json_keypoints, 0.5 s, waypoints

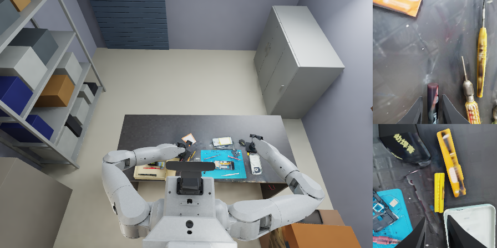R 553 -467 58, 17 -2 -99, -15 -99 -1, 23. L 530 29 13, 22 -15 -96, -54 -84 1, 21. Camera -118 12 1424, 55 1 -83, 1 -100 0
{"right": {"points": [532.8, -464.9, 176.2, 555.9, -446.0, 58.0, 549.4, -488.3, 57.7]}, "left": {"points": [503.2, 46.6, 129.0, 518.7, 11.2, 13.5, 540.9, 46.0, 13.2]}}

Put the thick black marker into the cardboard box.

{"right": {"points": [535.7, -464.6, 179.0, 558.3, -445.7, 60.7, 551.8, -488.2, 60.4]}, "left": {"points": [502.1, 46.7, 127.2, 521.6, 19.1, 11.3, 534.9, 40.2, 11.2]}}
